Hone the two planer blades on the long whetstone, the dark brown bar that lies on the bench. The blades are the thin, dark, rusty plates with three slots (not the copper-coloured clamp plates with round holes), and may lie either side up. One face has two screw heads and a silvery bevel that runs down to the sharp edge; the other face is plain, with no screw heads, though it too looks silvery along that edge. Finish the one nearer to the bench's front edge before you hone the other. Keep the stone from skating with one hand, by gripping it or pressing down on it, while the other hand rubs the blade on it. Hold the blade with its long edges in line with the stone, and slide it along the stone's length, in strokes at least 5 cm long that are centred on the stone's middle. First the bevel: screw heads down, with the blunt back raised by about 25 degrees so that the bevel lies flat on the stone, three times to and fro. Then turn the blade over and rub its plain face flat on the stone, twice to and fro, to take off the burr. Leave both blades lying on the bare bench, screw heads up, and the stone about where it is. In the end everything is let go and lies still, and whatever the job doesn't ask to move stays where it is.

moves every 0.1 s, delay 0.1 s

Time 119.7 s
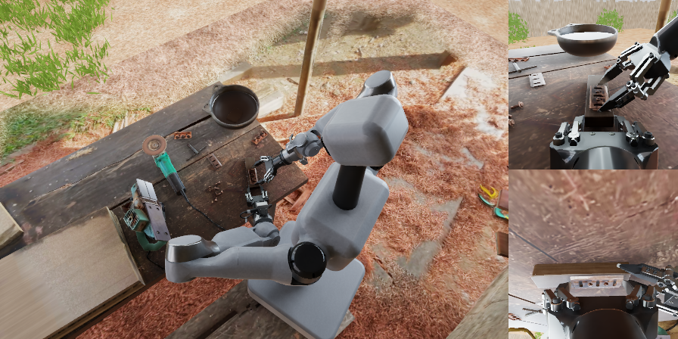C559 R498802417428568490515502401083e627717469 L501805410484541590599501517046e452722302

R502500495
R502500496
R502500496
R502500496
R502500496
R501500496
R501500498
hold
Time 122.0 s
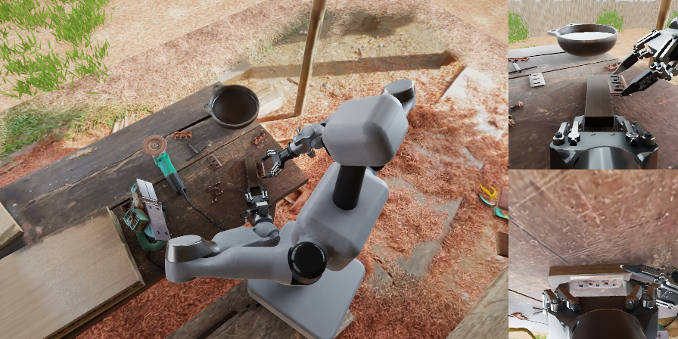C559 R507797423429570489515500401083e645721459 L501805410484541590599501517046e452722302

R502498514
R504501515
R506503518501502500490
R507504518
R507504518
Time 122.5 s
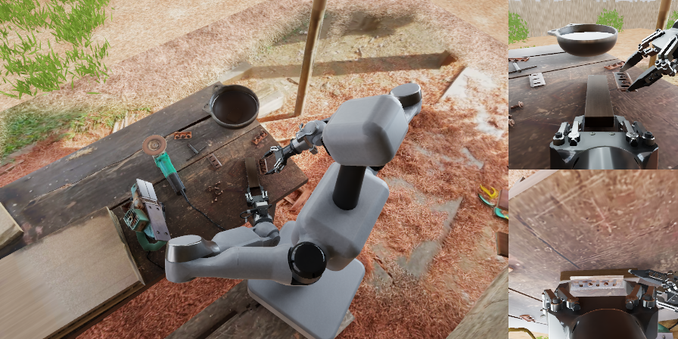C559 R510798428429570490515501401083e650722455 L501805410484541590599501517046e452722302

R507504518501503501490
R506504516
R505505514
R504505513
R504505513
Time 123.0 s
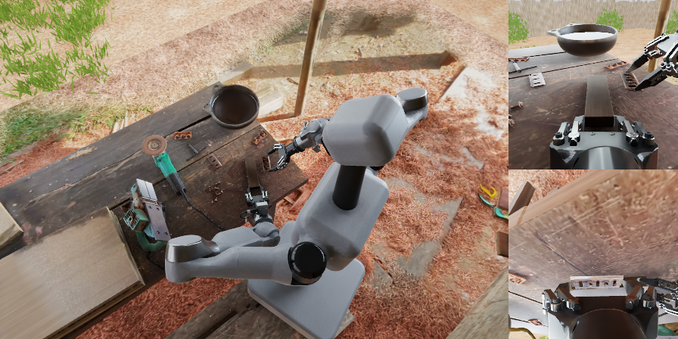C559 R514801433429570491513501401083e655723451 L501805410484541590599501517046e452722302

R504504512
R503504512501502500490
R502503511
R502502510
R502502509
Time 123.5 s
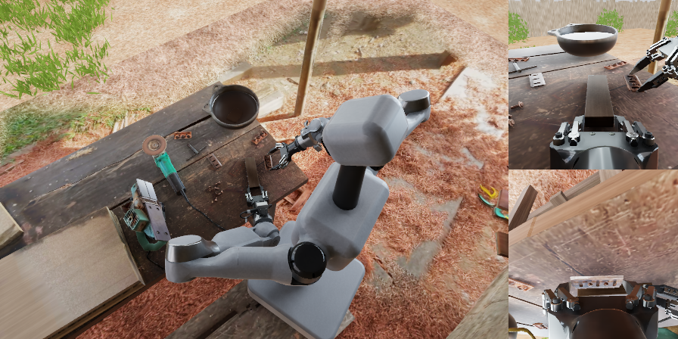C559 R516803436429570492512501401083e657723450 L501805410484541590599501517046e452722302

R502502509
R501502509
R500501508
R499502506
R499503505
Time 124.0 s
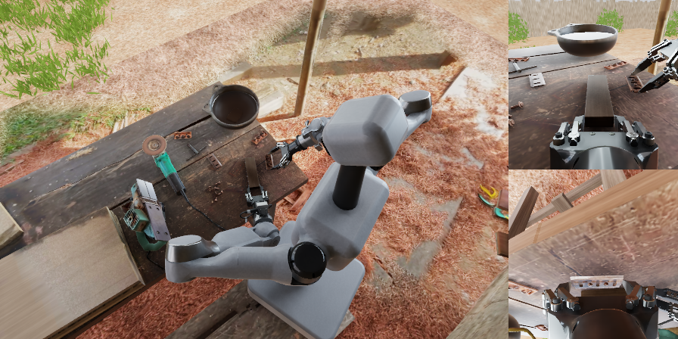C559 R517804437429570492512501401083e658723449 L501805410484541590599501517046e452722302

R499504505
R499504505
R498504505
R498502505
R498502505
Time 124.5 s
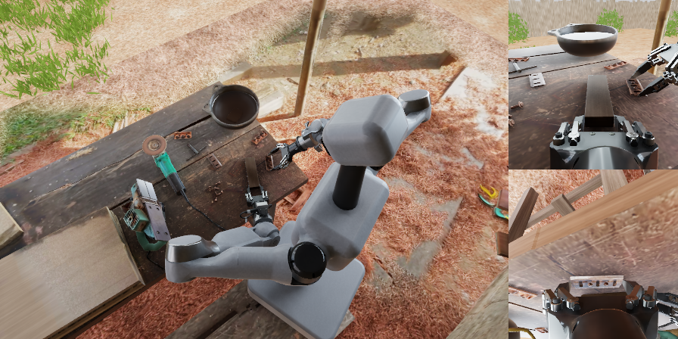C559 R517806437429570492512500401083e657723450 L501805410484541590599501517046e452722302

R498503505
R499505505
R499503505
R499501505
R500501505
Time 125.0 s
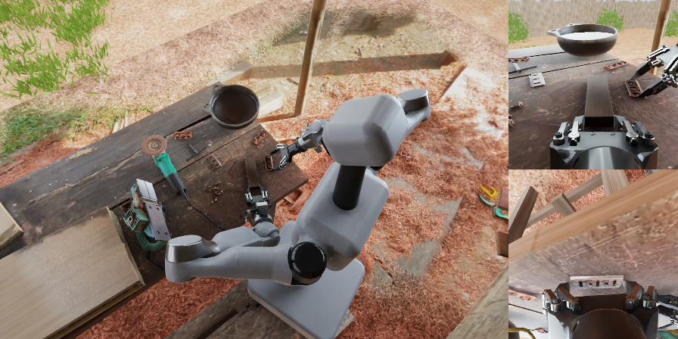C559 R517807437429570492512501401083e656723450 L501805410484541590599501517046e452722302

R500501505
R500501505
R500501505
R500501505
R500501505
R500501503
R500501502
R500501502
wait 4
R500501501500500499514
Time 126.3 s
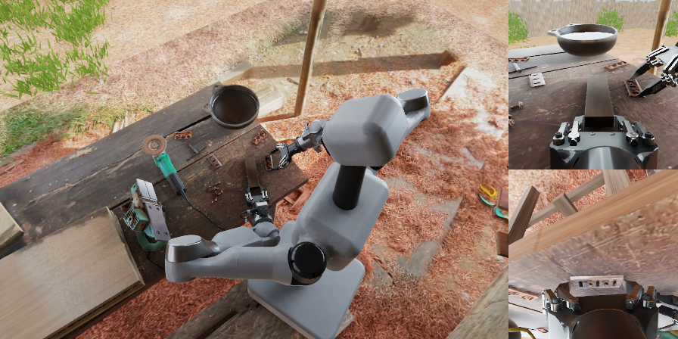C559 R516807438429570493511501401083e656723451 L501805410484541590599501517046e452722302

R500501501500500499506
R501501501500500499505
hold
hold
hold
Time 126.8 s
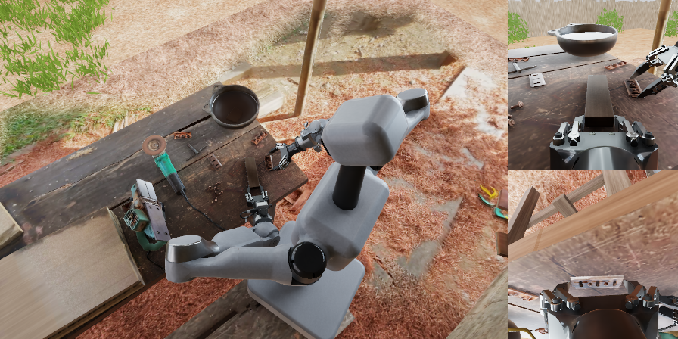C559 R516807438429570493512501401087e656723450 L501805410484541590599501517046e452722302

hold
R504495501
R507490501
R504489499
R493487498
R487488498501497501500
R484487498501496500500
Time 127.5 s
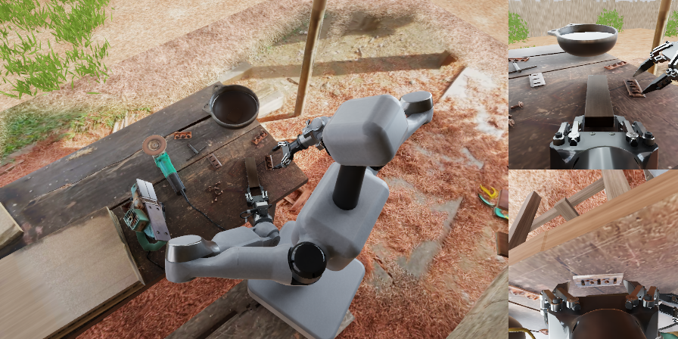C559 R518805439430571493511501401087e658723449 L501805410484541590599501517046e452722302

R484488499501496500500
R484488500501496500500
R485489500501497500500
R484489500501497500500
R484490499501496500500
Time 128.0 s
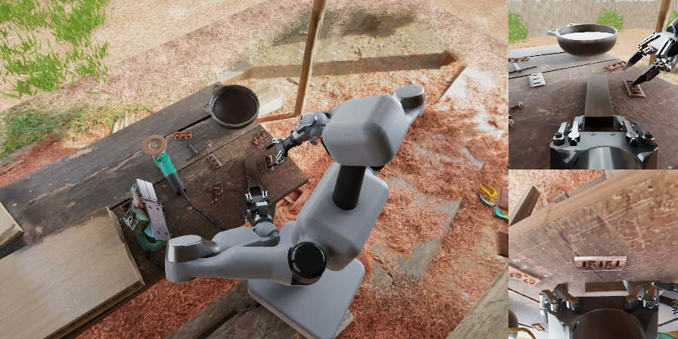C559 R512801439433573490517502401087e651722455 L501805410484541590599501517046e452722302

R483491500501496500500
R484491500501496500500
R484491500501496500500
R483492500501497500500
R483492500501496500500
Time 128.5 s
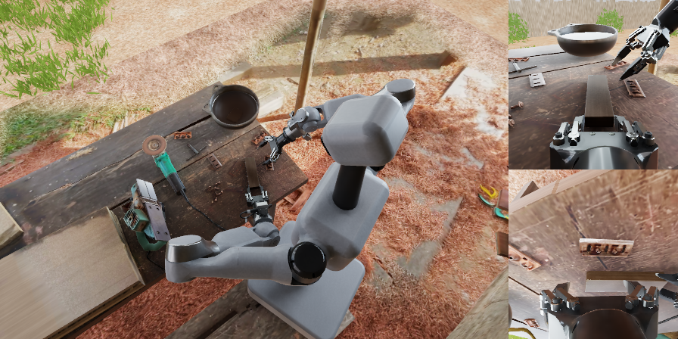C559 R504798439435575487523503403087e642720461 L501805410484541590599501517046e452722302

R483492500501496500500
R487493500
R487493499500497500500
R486494499500496499500
R483493501501496499500
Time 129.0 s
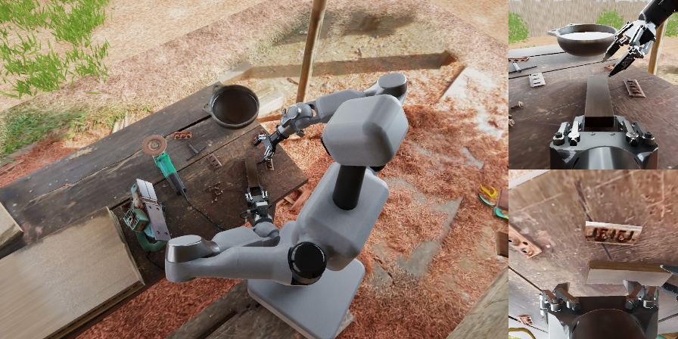C559 R499797440437576484528503404087e634717466 L501805410484541590599501517046e452722302

R483493500501496500500
R483493500501496500500
R483493500501497500500
R483493500501497499500
R487494499500497500500
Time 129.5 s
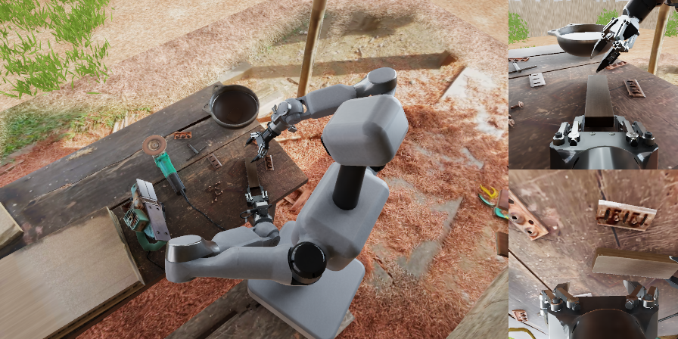C559 R491795440441579482534503406087e623713470 L501805410484541590599501517046e452722302

R486495500500497500500
R484496499500496500500e480487505
R482496499501496500500e476484505
R483496501501496500500
R484496499501496499500
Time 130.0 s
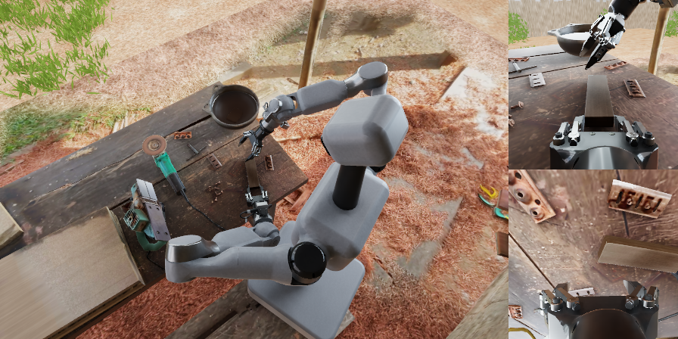C559 R485794440443580479538503408087e615709472 L501805410484541590599501517046e452722302

R483496500501496499500
R483496499500496500500
R487496500
R487498500501497500500e481486500
R485499498501496499500e476483499
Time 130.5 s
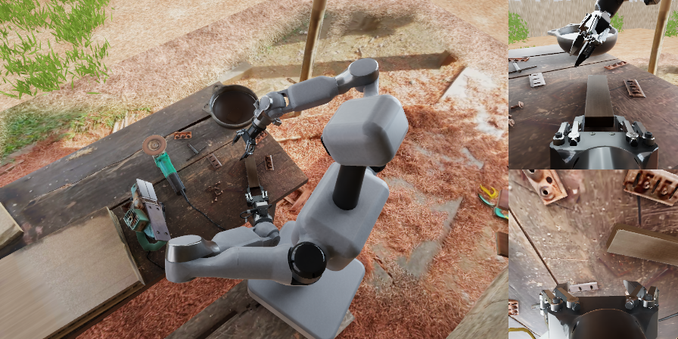C559 R478794441446581477543503410087e605706473 L501805410484541590599501517046e452722302

R483498499501496499500
R484499500500496500500
R483500499500496500500
R483500500501496499500e476490497
R483499499501496499500e475488496
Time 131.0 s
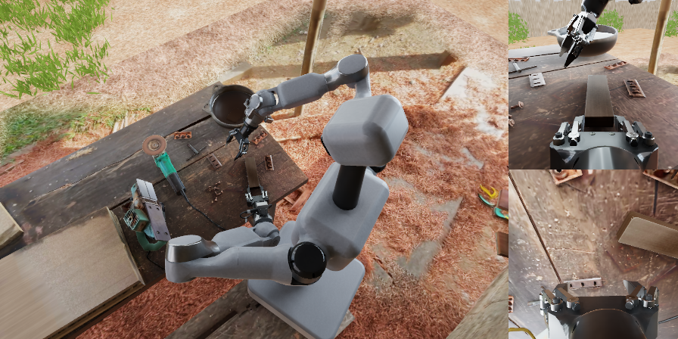C559 R471795441450583475549502413087e594701472 L501805410484541590599501517046e452722302

R487498500500497500500
R487499500500497500500
R486501499500496500500
R485502498501496500500
R486502499501497499500
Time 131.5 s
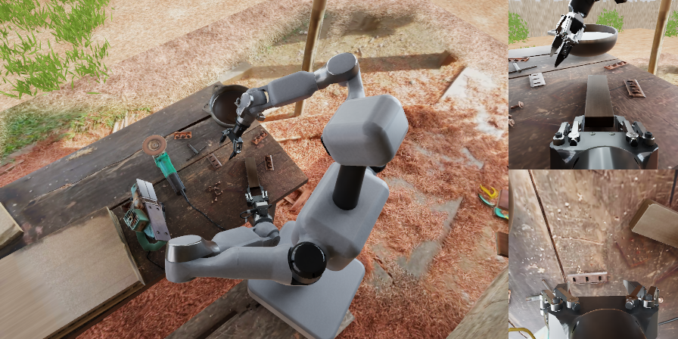C559 R464796442454584473553502416087e583697471 L501805410484541590599501517046e452722302

R486500497500496499500e480494495
R487500498500497500500
R489500500500498500500
R491500498500497500500
R491501498
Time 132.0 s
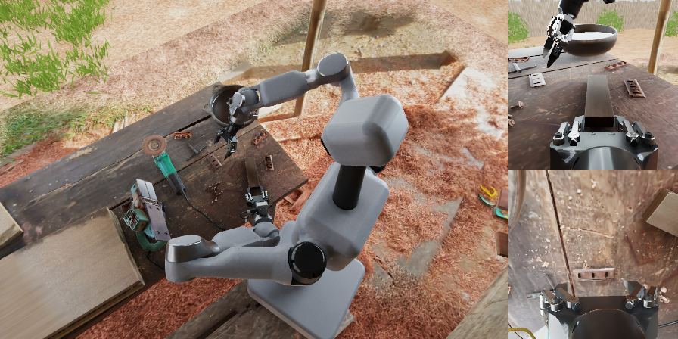C559 R459796442457585472557502418087e576696469 L501805410484541590599501517046e452722302

R492501498500498500500
R493500497
R495499497500498501500
R497501496
R497503495
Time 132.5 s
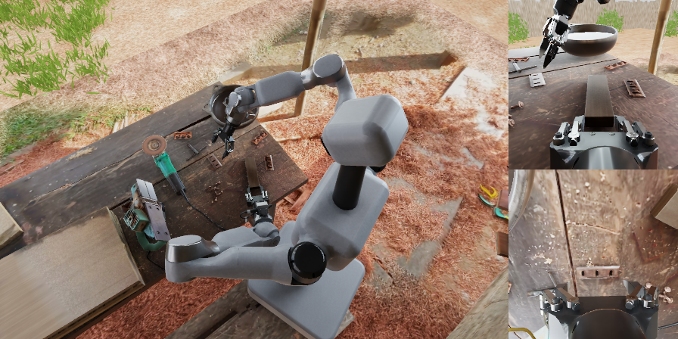C559 R457797442457586471558502419087e573696468 L501805410484541590599501517046e452722302

R497504494
R497503495
R497503495
R496503495
R496503494
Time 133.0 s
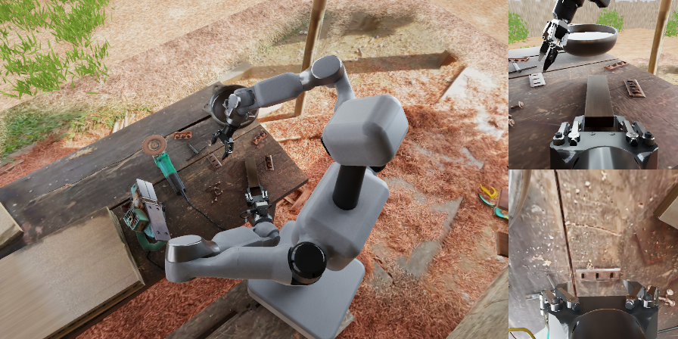C559 R456799442457586471558502419087e572697468 L501805410484541590599501517046e452722302

R496503494
R497503494
R497503494
R497501495
R497499495
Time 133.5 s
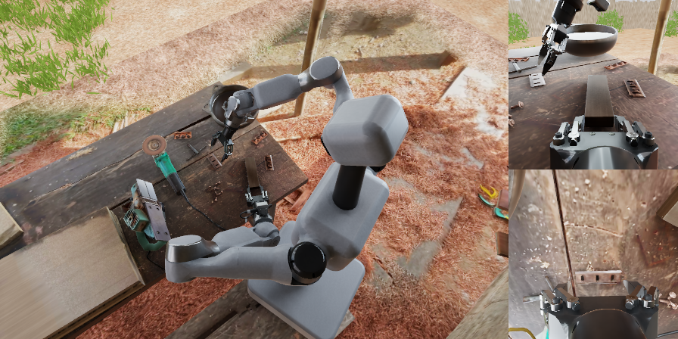C559 R456802441457586471558502419087e570698468 L501805410484541590599501517046e452722302

R498498495
R498498495
R498499495
R498499495
R498498495
R498498495
R498498495
R498498495
R498498495
R498498495
R499499496
R500499497
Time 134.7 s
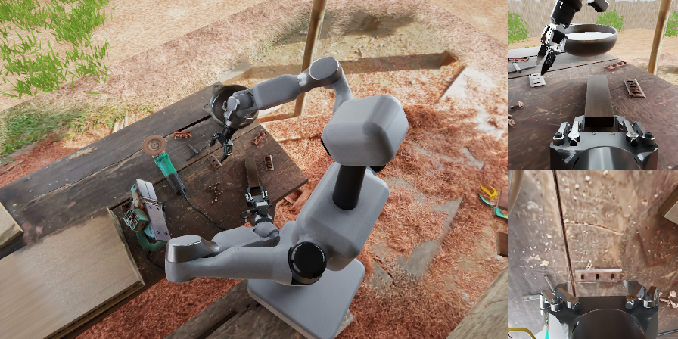C559 R455801441457586471559502419087e570699468 L501805410484541590599501517046e452722302

hold
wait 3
R500502499
R499505499
R500507499
R500507499
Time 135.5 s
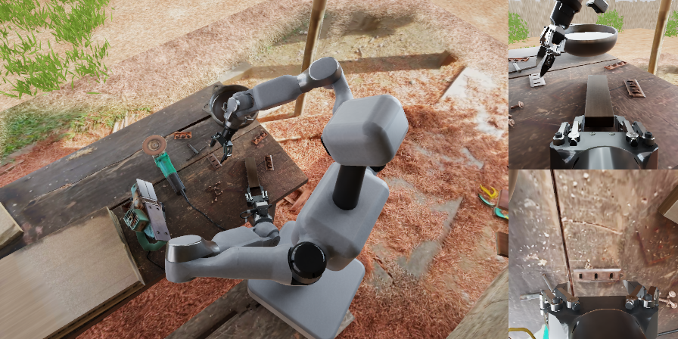C559 R455803440457585470559502419087e570699468 L501805410484541590599501517046e452722302

R499506500
R499506500
R500506501
R500505501
R500505501
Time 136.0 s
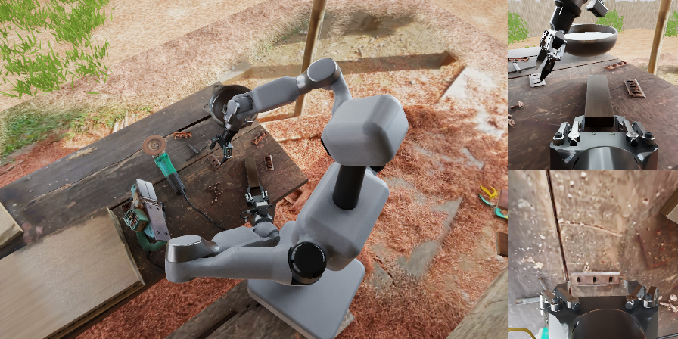C559 R455805439457585470559502419087e569700468 L501805410484541590599501517046e452722302

R499505501
R498506501
R498506501
R499506500
R499505500
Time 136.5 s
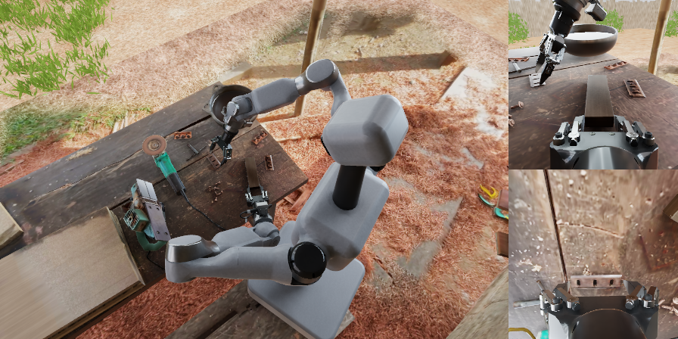C559 R454807439457585471559502419087e568701468 L501805410484541590599501517046e452722302

R499503501
hold
hold
hold
hold
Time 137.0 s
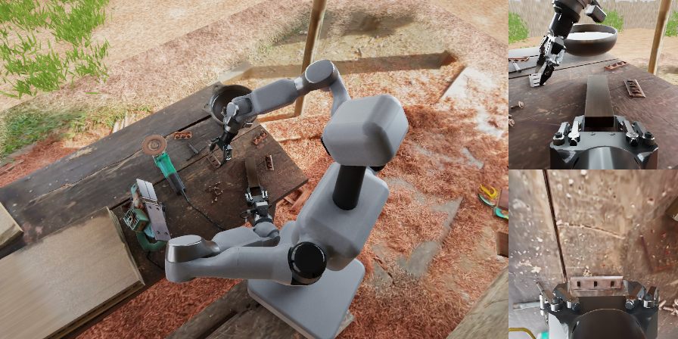C559 R454808439457585471559502419087e567702468 L501805410484541590599501517046e452722302

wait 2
R500500500500501500474
R500500500500501500474
R501500500500500499480
R501500500500500499480
R501500500500500500480
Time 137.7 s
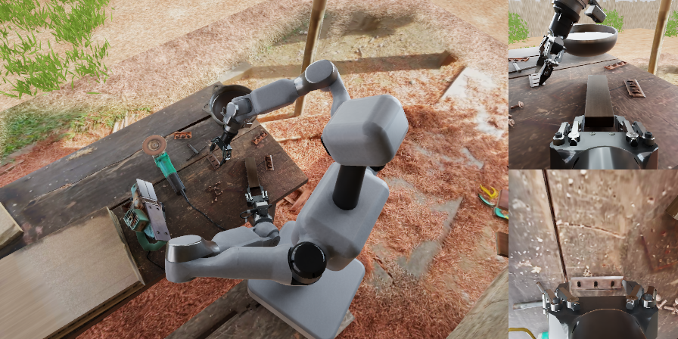C559 R454808439457585471559502419083e567702468 L501805410484541590599501517046e452722302

R501501501
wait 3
R501494501
R501488501
R500489500
R504492497500502501490
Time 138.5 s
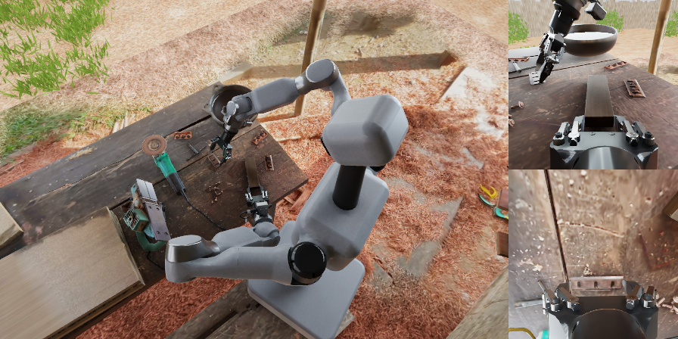C559 R454806439457585471559502419083e568701468 L501805410484541590599501517046e452722302

R509493494499503502490
R512491492498503503490
R511491491498503503490
R512491490499503503490
R511491490499502503490
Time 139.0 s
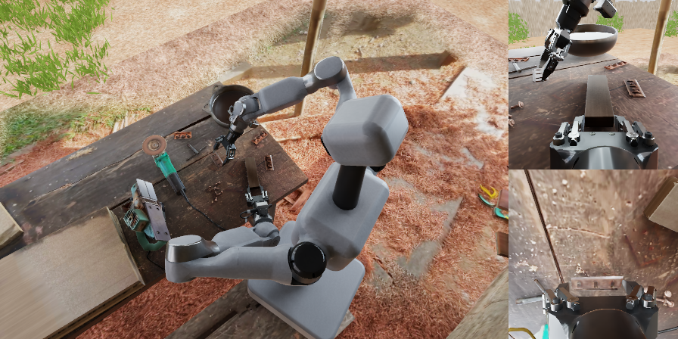C559 R459802437451583472553503415083e577700470 L501805410484541590599501517046e452722302

R512491490498502503490
R508493493499502502490
R508493493499502503490
R510493492499503503490
R513493491498503503490
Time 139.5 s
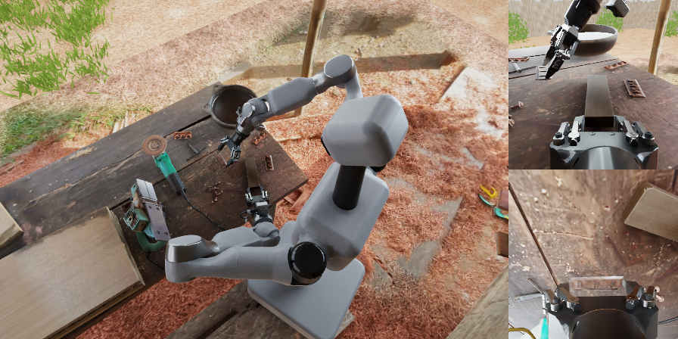C559 R464799434446580473549504413083e586701472 L501805410484541590599501517046e452722302

R513493489498503503490
R512493491499503504490
R512493489499503504490
R512493490498503504490
R509495492498502502490
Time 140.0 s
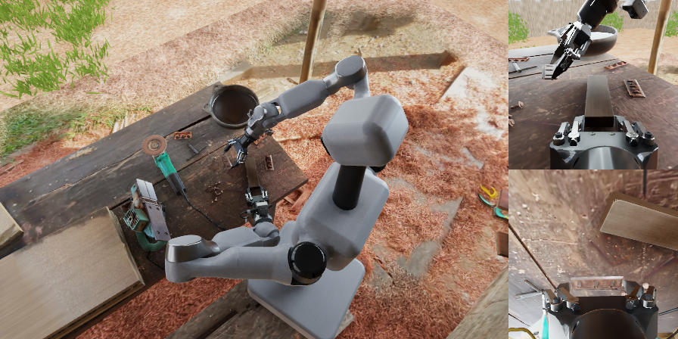C559 R470797431440576475543504410083e596703473 L501805410484541590599501517046e452722302

R509496493499502502490
R511496492499503503490
R513496490498503504490
R513496489498503504490
R514497490499503503490
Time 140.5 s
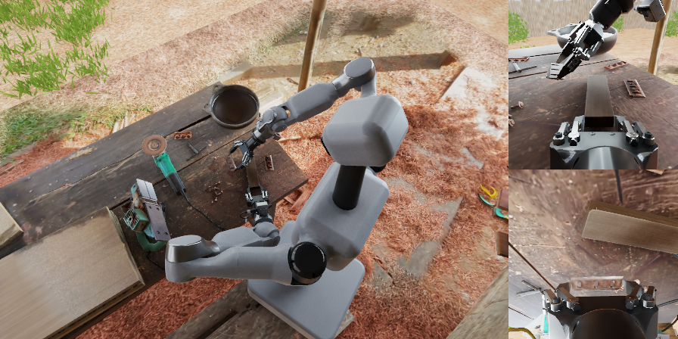C559 R474795428435572476539504408083e604705473 L501805410484541590599501517046e452722302

R514498489499503503490
R513497489498503503490
R510498492498502502490
R510499492499502502490
R512499492499503503490
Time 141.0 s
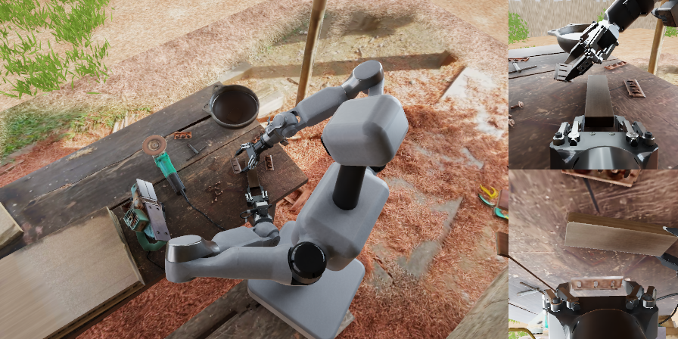C559 R480794425430568479532505406083e614709472 L501805410484541590599501517046e452722302

R515500489498503504490
R514500490498503504490
R514500489498503503490
R514500489498503503490
R514500489498503503490
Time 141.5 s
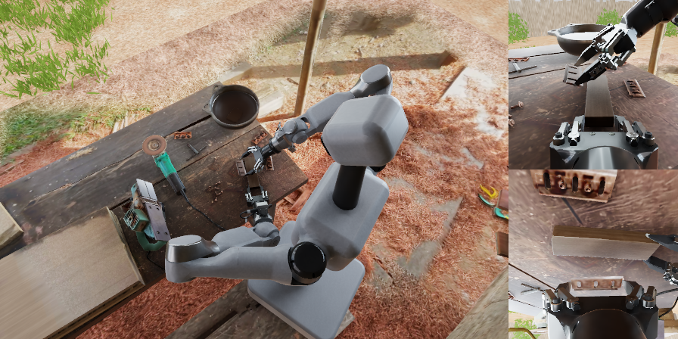C559 R487794422425563482527504404083e621712470 L501805410484541590599501517046e452722302

R510500492
R509500492499502502490
R510501493499503503490
R513504491498503503490
R511503492498502503490
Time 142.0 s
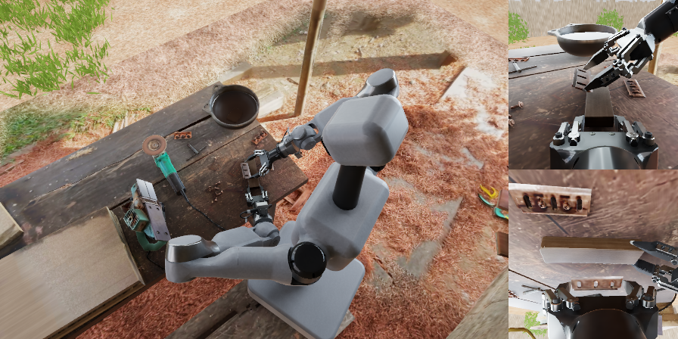C559 R492794419421559484522503402083e628715468 L501805410484541590599501517046e452722302

R510503492499502502490
R509502493499502502490
R509501493499502502490
R508501495499502502490
R507501494499501502490
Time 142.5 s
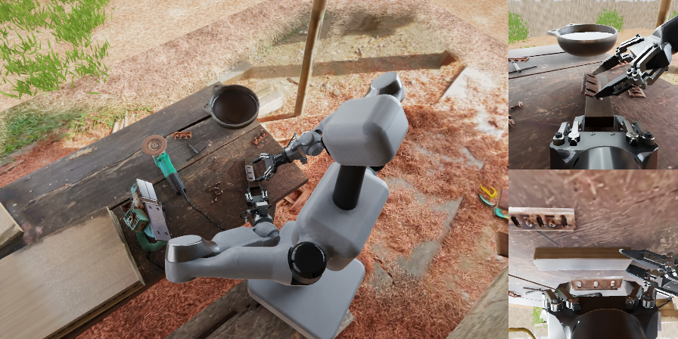C559 R496795417418556487518503402083e633717466 L501805410484541590599501517046e452722302

R506502495499501501490
R505501496499502501490
R503502497
R501504497
R500504499
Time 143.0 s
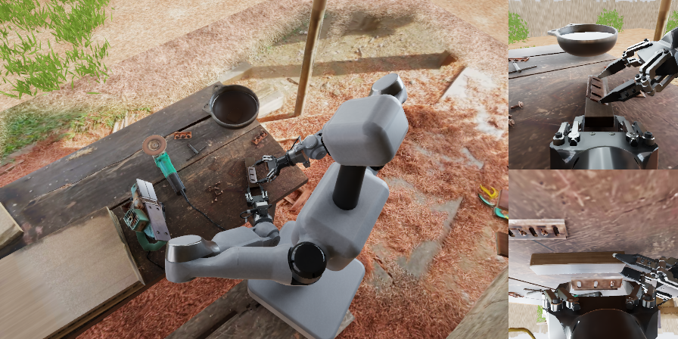C559 R499796415417554488515501401083e634718466 L501805410484541590599501517046e452722302

R500505500
R500504500
R500505500
R500505500
R500506501
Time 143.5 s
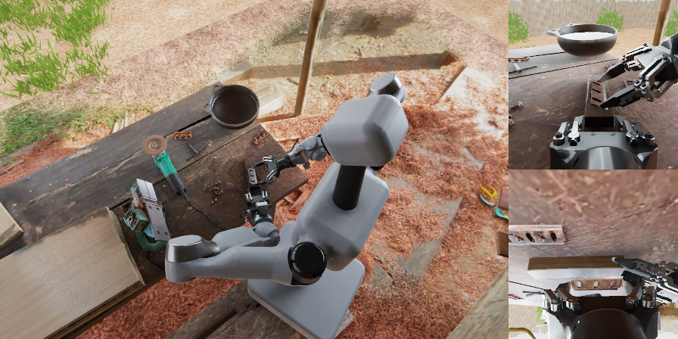C559 R499799415417554488515501401083e633718466 L501805410484541590599501517046e452722302

R500503500
R499503500
R499504500
R500505500
R500503501
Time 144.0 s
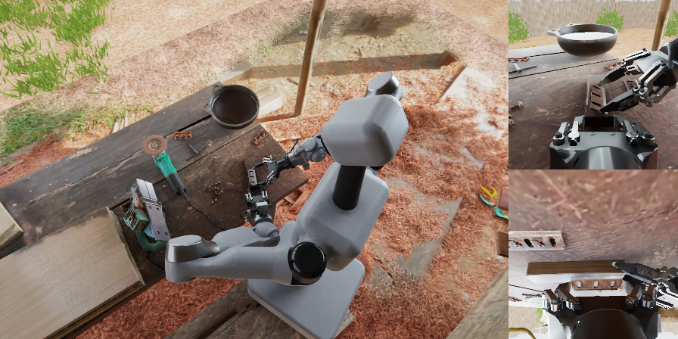C559 R498800415416554488515501401083e631718467 L501805410484541590599501517046e452722302

R501502501
R501502501
R501502501
R501502501
R501502501
R501502501
R501502500
R501502500
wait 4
R500501506
R499501512
R498501513
R497501518
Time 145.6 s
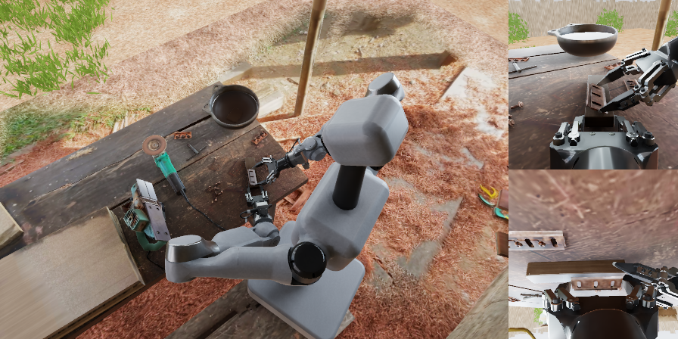C559 R498800416417554486517501401083e632718467 L501805410484541590599501517046e452722302

R497500520
R497500518
R497500517501501501490
R497500518
R497500518
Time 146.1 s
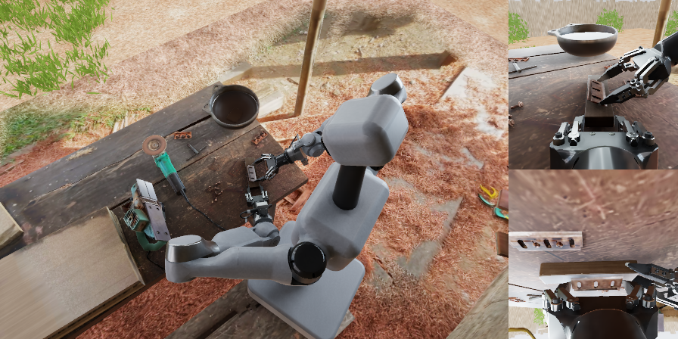C559 R498800421417553485518501402083e634718466 L501805410484541590599501517046e452722302

R497500519
R496500520
R497500518
R500500500500500500490
R500500500
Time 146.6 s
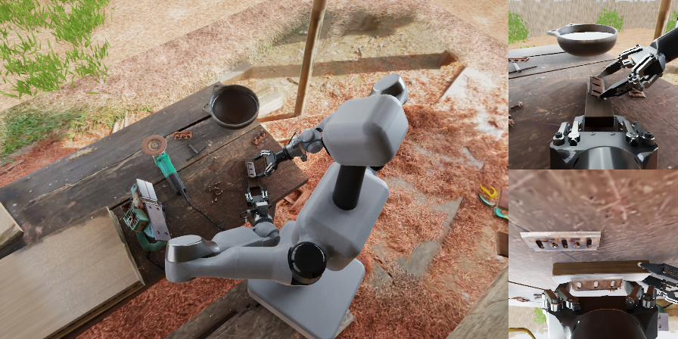C559 R497800425417553486517501402083e636718465 L501805410484541590599501517046e452722302

hold
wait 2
R500498500
R500497500
R500497500
R499497499
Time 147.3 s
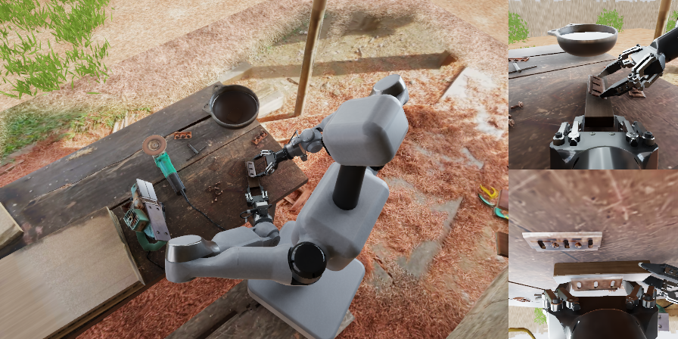C559 R497800425417554486517500402083e636718465 L501805410484541590599501517046e452722302

R499497499
R499497499
R499497499
R499497499
R499497499
R499497499
R499498499
R498498500
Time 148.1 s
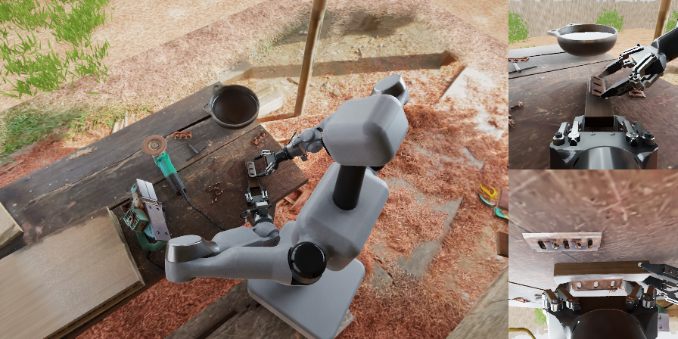C559 R497800425417554486517500401083e637718464 L501805410484541590599501517046e452722302

R498498500
R498498500
R498498500
R498498500501501501490
R497498500
R499500497
R500503498
R500503499
R500502499
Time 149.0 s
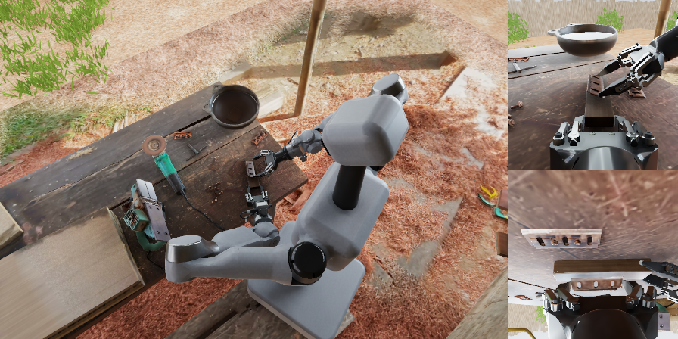C559 R497800425416553487516501401083e636718465 L501805410484541590599501517046e452722302

R500501500
hold
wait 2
R500500506
R499498512
R498498513
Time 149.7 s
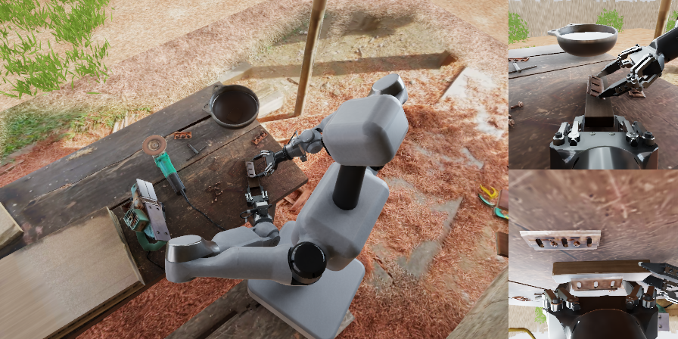C559 R497800425417553486517501401083e635718465 L501805410484541590599501517046e452722302

R498499513
R498499514
R498499512
R500499501
R502500490500501501490
